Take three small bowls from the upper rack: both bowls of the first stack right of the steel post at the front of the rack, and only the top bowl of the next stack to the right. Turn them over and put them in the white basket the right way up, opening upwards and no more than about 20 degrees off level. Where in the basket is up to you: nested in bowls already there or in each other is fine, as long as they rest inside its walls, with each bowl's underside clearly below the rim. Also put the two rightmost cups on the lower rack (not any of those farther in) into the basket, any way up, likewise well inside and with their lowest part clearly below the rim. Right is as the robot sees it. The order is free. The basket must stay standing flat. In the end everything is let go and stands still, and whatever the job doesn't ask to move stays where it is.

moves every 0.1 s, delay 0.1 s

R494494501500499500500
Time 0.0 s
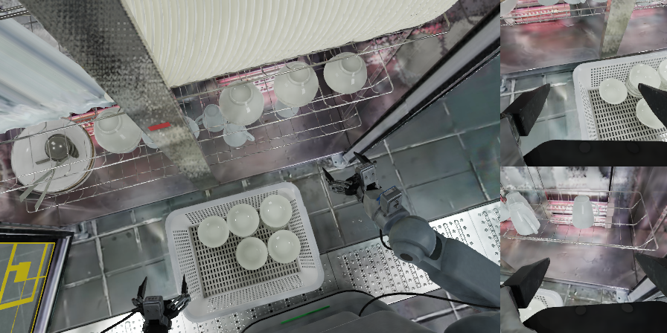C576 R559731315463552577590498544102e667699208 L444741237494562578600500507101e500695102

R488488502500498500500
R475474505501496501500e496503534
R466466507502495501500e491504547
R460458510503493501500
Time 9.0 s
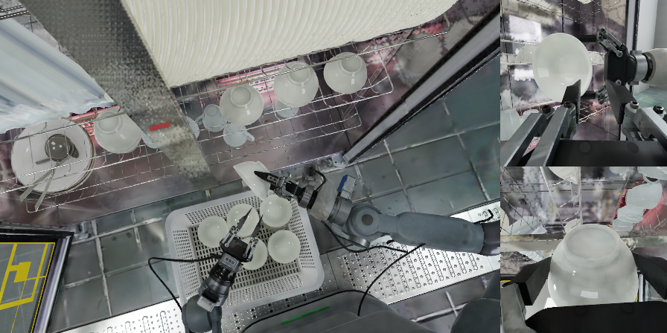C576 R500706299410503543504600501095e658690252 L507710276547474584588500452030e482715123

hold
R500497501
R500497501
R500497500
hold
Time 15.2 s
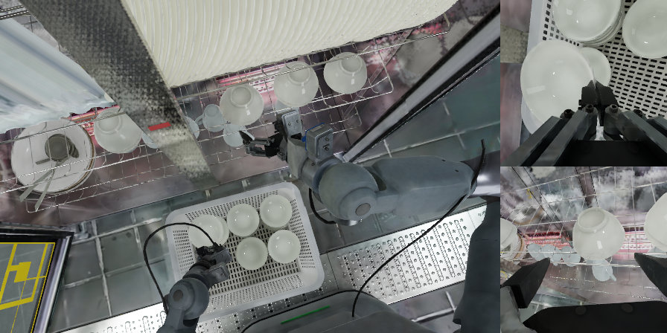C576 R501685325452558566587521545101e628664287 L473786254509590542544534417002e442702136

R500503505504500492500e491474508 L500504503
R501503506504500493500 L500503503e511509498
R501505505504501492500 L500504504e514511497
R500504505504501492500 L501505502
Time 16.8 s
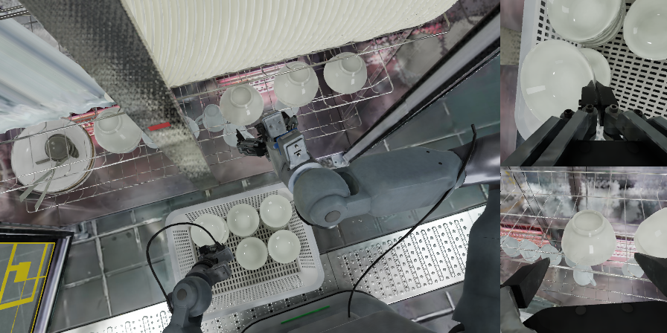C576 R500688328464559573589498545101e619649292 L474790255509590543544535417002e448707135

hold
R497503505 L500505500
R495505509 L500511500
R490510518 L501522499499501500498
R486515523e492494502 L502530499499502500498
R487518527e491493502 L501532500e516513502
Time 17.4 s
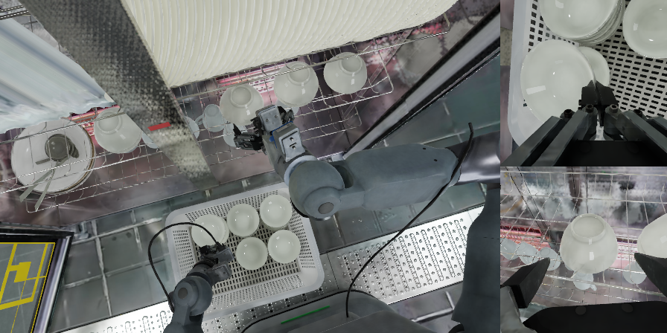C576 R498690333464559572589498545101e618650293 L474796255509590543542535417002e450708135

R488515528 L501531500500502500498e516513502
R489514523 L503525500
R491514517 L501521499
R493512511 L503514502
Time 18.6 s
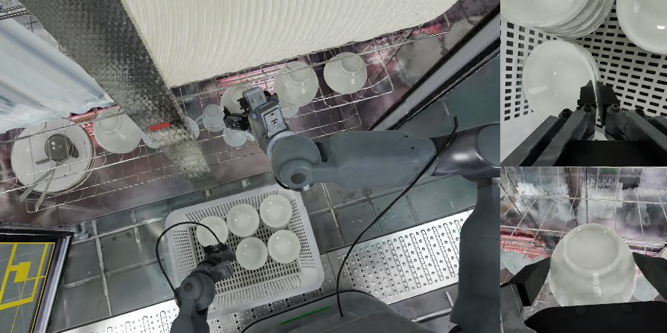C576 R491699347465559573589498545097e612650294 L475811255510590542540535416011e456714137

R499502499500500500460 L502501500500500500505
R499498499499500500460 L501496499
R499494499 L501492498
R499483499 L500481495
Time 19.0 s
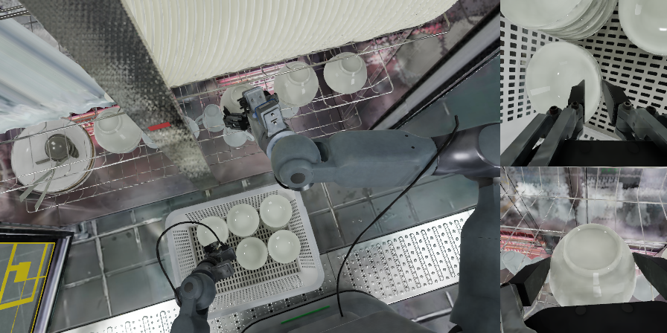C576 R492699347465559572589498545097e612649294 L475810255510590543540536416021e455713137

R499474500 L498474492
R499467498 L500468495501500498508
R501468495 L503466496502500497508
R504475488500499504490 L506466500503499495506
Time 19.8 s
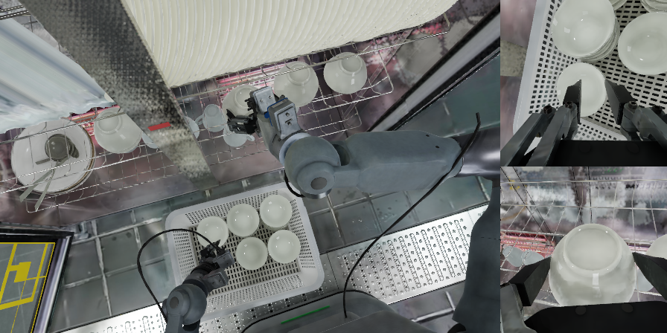C576 R495686338461560569589505546097e618644293 L479786256521584550547536419029e453706129

R509495471497499506490e520496494 L511469507507498490500
R509494471497499506490e519496494 L513468509507498490500
R508493471497499507490 L512469508507498490500
R509493472497499507490 L512468508507499490500
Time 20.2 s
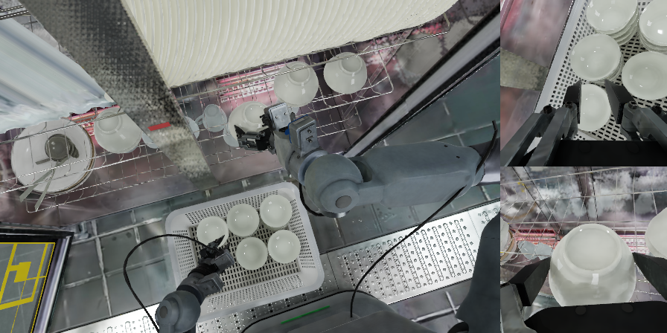C576 R499685327455560566588515546097e626645290 L484773259531575559554537424029e456705125

R509495471496498507490 L511469508506498490500
R508494471496498507490 L512469508506498490500e515505494
R508495472496499507490 L513469508507499489500
R505500474496499508490 L512469508507499489500
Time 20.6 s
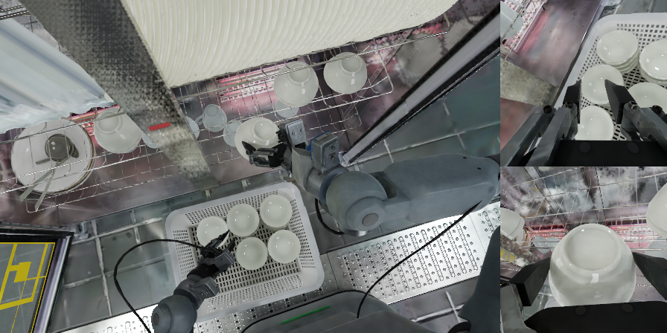C576 R503684316449560562585526546097e634647287 L490759263540563566561535429029e461706122

R503506477495498510490 L511470507507498490500
R499514482493498512490 L513469507507498490500
R497518486492498513490 L513469508506498489500
R496520488491498513490 L512469508507498490500
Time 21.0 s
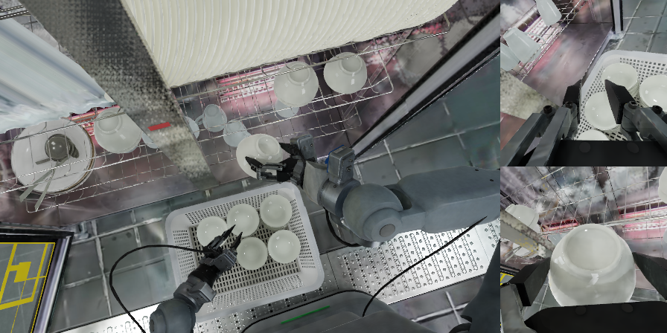C576 R503687308439557555579542545097e642652282 L495746267547550573568532434029e466708121

R496520489491499513490 L512469508507499490500
R496518491491499513490 L511470508507499489500
R497517492491499513490 L510471508507498490500
R498514495491499513490 L509474508507498490500
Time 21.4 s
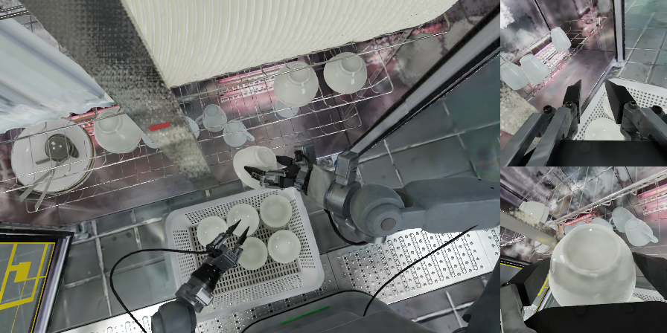C576 R501694303427551546568561540097e650659276 L500734270552535578574528438029e472710121

R499513496491499513490 L510476507507498489500
R499511497491499514490 L507481506506498489500
R499510497491499514490 L506483505506498490500
R500509498491499513490 L505486504507499490500
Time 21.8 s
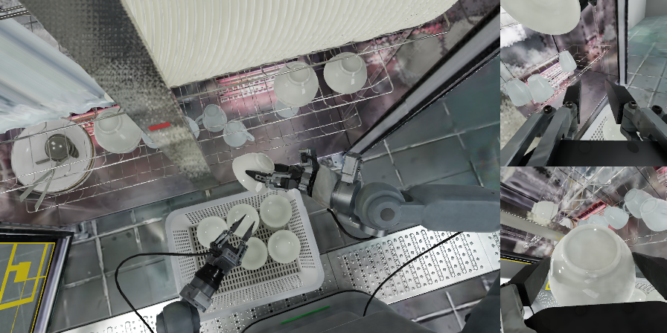C576 R500699301417541538553578533097e657664269 L503723273554519582579522443029e478713121

R500508499491500513490 L506488504507499489500
R500508500491500513490e506514488 L504492503506498489500
R499508500491499513490e505515489 L504492503506498489500
R500506501491499513490 L504493503506499489500
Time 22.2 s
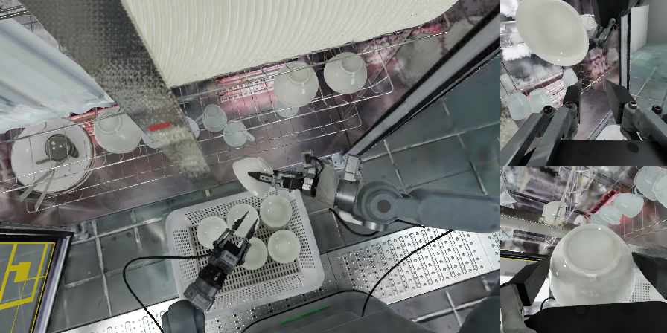C576 R500702299409529531537590523097e660668264 L505717274554502584583516447029e484715122

R500505501491499513490 L504494502506499489500e504502502
R500505500492499513490 L503494503506499490500e500501501
R499506500493500511490 L504497502505499491500
R499505500494500508490 L503498502503499493500
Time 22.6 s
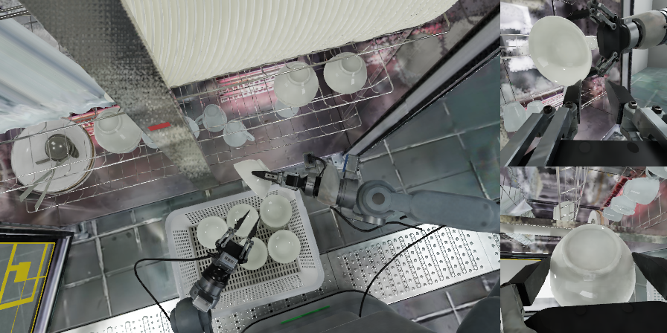C576 R500704299405515526519597512097e660673262 L506713275552486585586508449029e487716123

R499503500495499508490 L503497502503499494500e497500501
R499502500495499508490 L502495502504499494500e492500501
R499503500495500508490 L503497501504500494500
R498501500496500507490 L503498501503500495500
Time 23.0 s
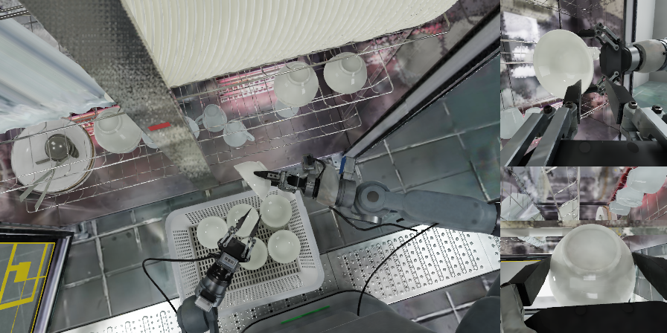C576 R500706298403507524508600504097e659676261 L507711275548477584587503451029e487716123

R498501500497500505490 L502498502502500496500
R499500501499500503490 L502499501e494499501
Le492498499
R499497501
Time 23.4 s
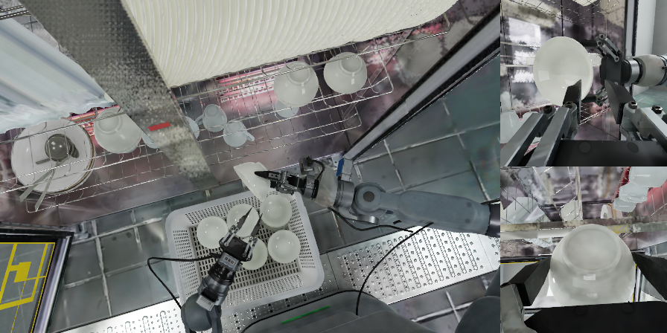C576 R500707298403503523503600500097e658679261 L507710276547473584587501451029e487717124

R499496500
R499496500
R499496500
R499497500
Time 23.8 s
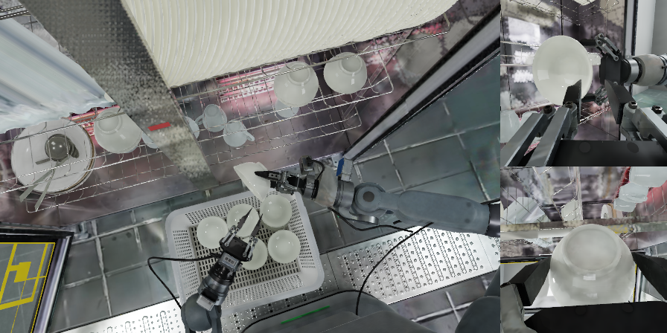C576 R500707298403502523502600500097e658679261 L507710276547473584587501451029e486717124

hold
hold
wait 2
L502498504
L503496508
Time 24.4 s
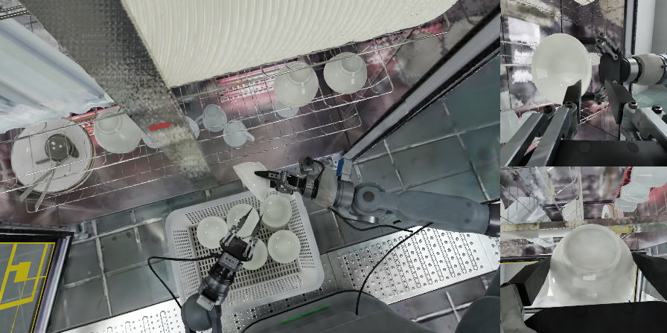C576 R500707298403502523502600501097e658679261 L507710276547473584587501451029e486717124

L506493513
L508491516e491507513
L508491515e489506512
L508494511
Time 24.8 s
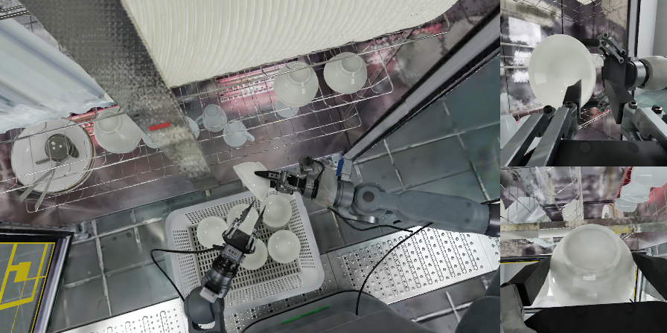C576 R500706298403502523502600501097e658679261 L509708281547473584587500451029e484719128

L506495508
L504496507
L503497505
L503498504e492501504
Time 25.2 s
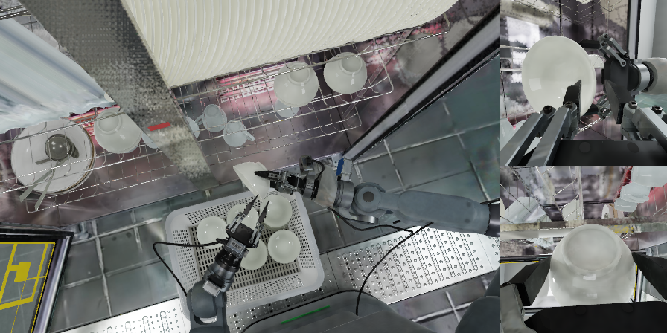C576 R500706298403502523502600501097e658679261 L511706284547473584587501451029e483721130

L501499502500500499471e490499502
L501499500501501500471
L500500500500500500480
hold
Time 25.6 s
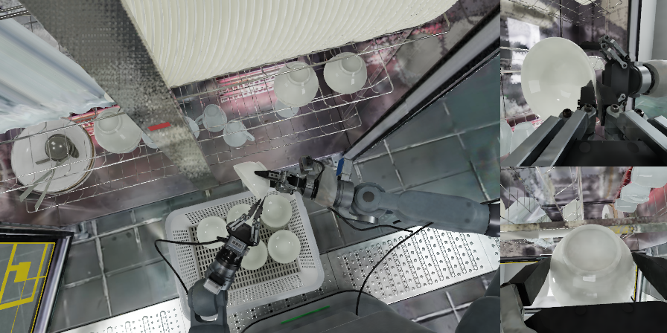C576 R500706298403502524502600501097e658679261 L512706285547472584587500451004e480721131

R499501499
L500501499
R499501498500500500514
R499500498500500500506 L500500499
R504500501500500500505 L496501496e493496497
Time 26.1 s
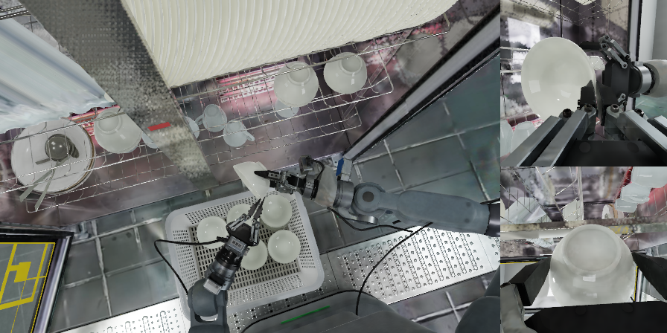C576 R499706298403501524502600501098e658678261 L512706285547472584587500451003e480720131

R509502505 L492499493e491495495
R519502511 L486505489499501503497
R526502515 L482510486497501505497
R529499520503501496500 L481518487494501509497
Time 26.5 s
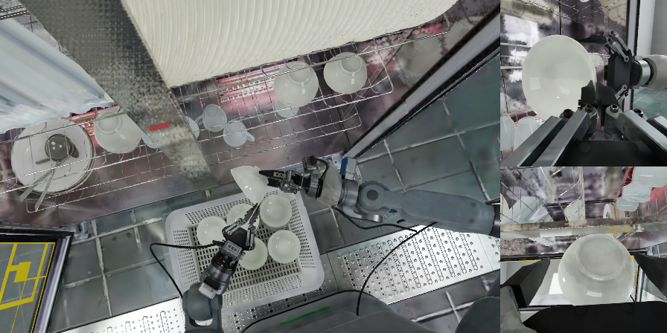C576 R503705299403501523501600501101e660676260 L508708282549475584587501450003e476717128

R528495521506502493500 L484524488492501512497
R526487522510502490500 L484526488492501514497
R523483520512502488500e517477486 L484526489492501513497
R521479521513502487500e515478486 L484527489492501513497
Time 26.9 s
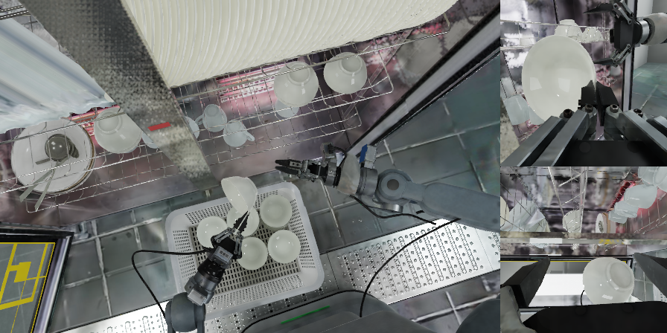C576 R514703306404509525512599510101e667667255 L502720277553494585585510448003e468711123

R521478520513502487500 L485527489492502513497
R521478520514502486500 L485527489491502513497
R521478521514502486500 L484527489491502514497e489488495
R521478521514502487500 L485527489492501514497e491490495
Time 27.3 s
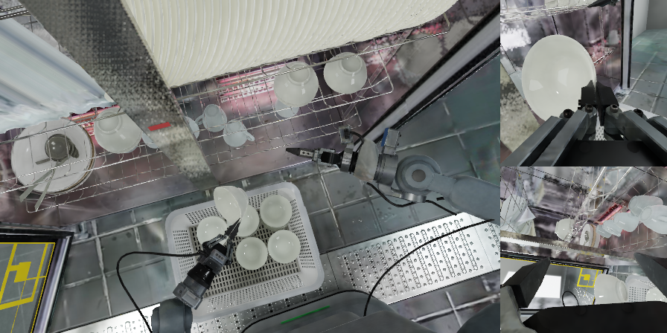C576 R521695313407523530531591528101e672659251 L496733272554516582580519443003e461705120

R521479521514503487500 L485526490492501513497
R521479521514503487500 L485527490491502513497
R521478520514502487500 L485526490492502513497
R522478522514502487500 L485526489492502513497
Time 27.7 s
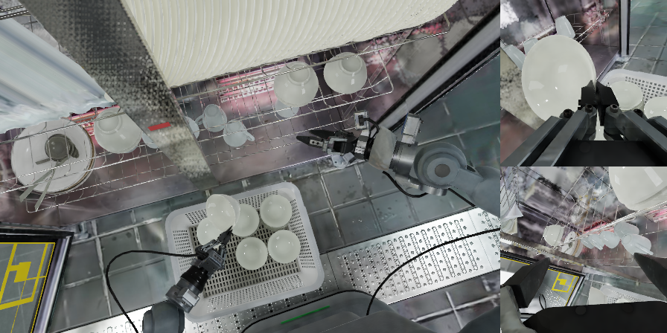C576 R529687320413533537548577543101e675653247 L490746267551537578574527439003e456700119

R522478522514502487500 L485527489491501513497
R522478522513503487500 L485527490492501513497
R522478522513503487500 L487526490492502513497
R521478520514502487500 L488526490491502513497
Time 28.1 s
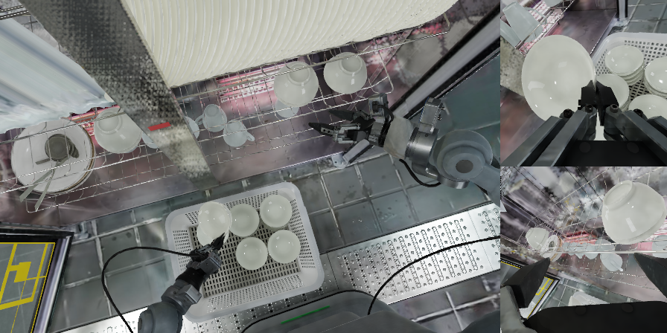C576 R537680328421541546562557554101e676650245 L483759262544556571567532433003e451696120

R520480519514503487500 L488524492492502513497
R515486517512503488500 L489520494492502513497
R510491515511502489500 L490519494492502513497
R503500512509501492500 L493514496492503513497
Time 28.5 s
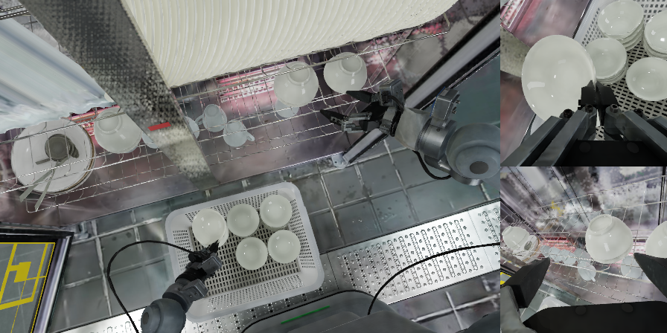C576 R543674335431546556572534561101e675650246 L477770258532572561559535427003e445694123

R498506511507501494500 L494513496492502513497
R496511509504501495500 L495509499492502513497
R496512507504501495500 L497509498492503513497
R498511508504501495500 L498506501494503511497e494510520
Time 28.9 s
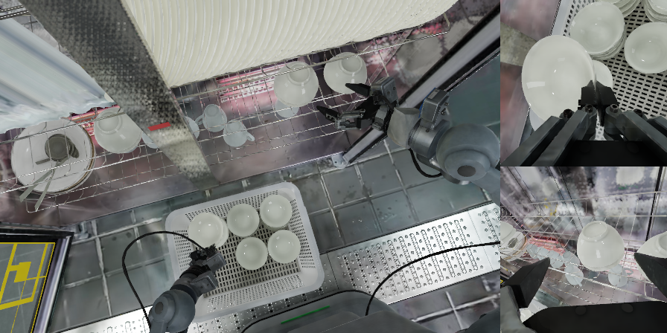C576 R542675338435546561575521563101e673651250 L473777254518585550550535421003e440694129

R497510506504501495500 L499506501494502509497e499513517
R497510506504502495500 L502506503496501506497
R497510505504501495500 L503506504499501503497
R497509505504501496500 L503507503
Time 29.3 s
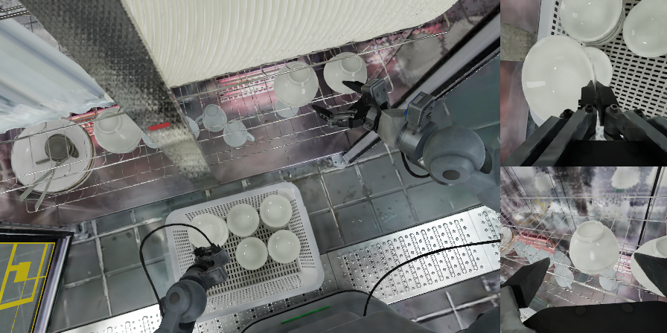C576 R540679341439546565577511563101e671653253 L472781254509590542544535417003e438698135

R499508505503501496500 L501507502e513513498
R499507503502501497500 L501505504e516514497
R499506504502501497500 L502505502
R499506504503501497500 L500505501
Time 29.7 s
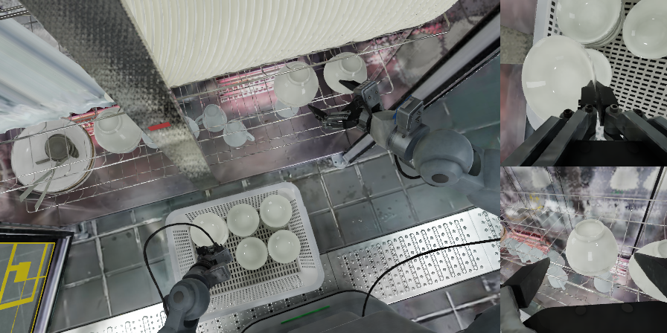C576 R539681342442546568577504563101e669654256 L473783254509590542543535417003e442702135

R499507504503501497500 L501505501
R500506503502501498500e498495503 L501504501e514511497
R500505502501501498500e499493503 L501504501e517513496
R502502503 L501502501
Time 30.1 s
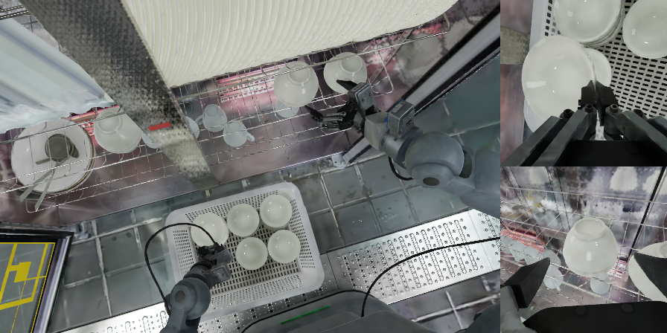C576 R538683343444545569578499563101e668654258 L474785254508590542543535417003e445704135

R502501502
R502500502
R502500502
R502500502
R502501502
R501501501
hold
